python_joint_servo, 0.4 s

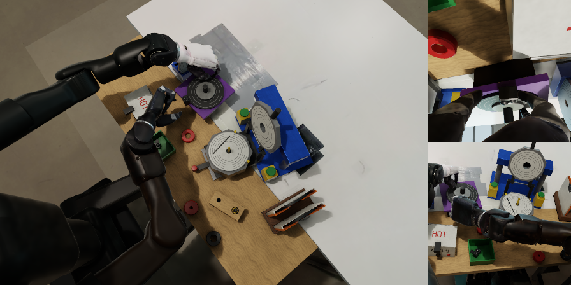R joints -70 2 72 18 -80 -1 39, 477 179 83, 60 -2 -80, 11 99 5, 39, tips -19 79 182, -19 135 191, -27 87 128, -44 92 126, -64 97 121. L joints -58 29 -25 41 40 -1 -38, 621 210 68, 0 -28 -96, 98 -20 6, 0, tips -2 112 160, -3 141 166, 13 111 115, 30 104 112, 46 110 111. Camera 399 -187 917, 13 24 -96, 85 -52 -1
right.servo_j([-1.224, 0.032, 1.259, 0.306, -1.399, -0.026, 0.687])
right.gripper.move(0.039)
right.move_thumb(-0.019, 0.079, 0.182)
right.move_index(-0.019, 0.135, 0.191)
right.move_middle(-0.027, 0.087, 0.128)
right.move_ring(-0.044, 0.092, 0.126)
right.move_little(-0.064, 0.097, 0.121)
left.servo_j([-1.006, 0.505, -0.436, 0.723, 0.690, -0.018, -0.669])
left.gripper.move(0.000)
left.move_thumb(-0.002, 0.112, 0.160)
left.move_index(-0.003, 0.141, 0.166)
left.move_middle(0.013, 0.111, 0.115)
left.move_ring(0.030, 0.104, 0.112)
left.move_little(0.046, 0.110, 0.111)

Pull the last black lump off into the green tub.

right.servo_j([-1.245, 0.057, 1.309, 0.363, -1.476, -0.026, 0.644])
right.gripper.move(0.045)
right.move_thumb(-0.019, 0.080, 0.182)
right.move_index(-0.019, 0.134, 0.191)
left.servo_j([-0.987, 0.507, -0.448, 0.740, 0.696, -0.012, -0.687])
left.move_thumb(-0.002, 0.112, 0.161)
